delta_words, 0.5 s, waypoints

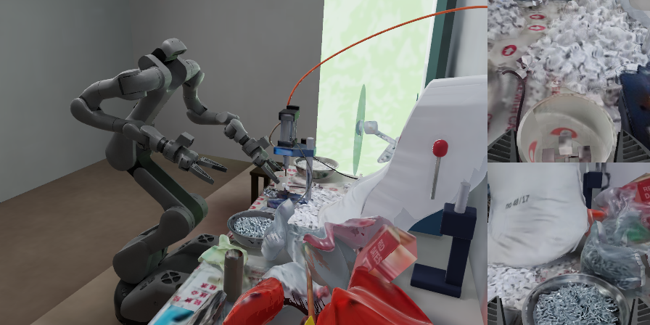R -100 639 1605, 87 37 -32, -35 1 -94, 119. L 179 807 2000, 69 66 -29, -39 0 -92, 93. Camera 877, 0 34 94, 100 0 0

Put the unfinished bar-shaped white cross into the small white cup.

L left 1 down 5 away 1 cw 1 open 17
